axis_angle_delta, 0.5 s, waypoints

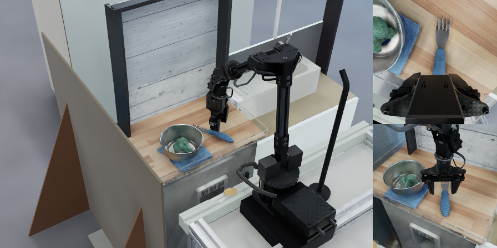R 260 -20 60, -4 2 -100, 49 -87 -4, 42. Camera -550 646 960, 62 -43 -65, -57 -82 0

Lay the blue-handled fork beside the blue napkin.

position: 1.1 -2.1 5.0; rotation: -0.42 -0.87 -0.25 1.9; gripper: 5.2
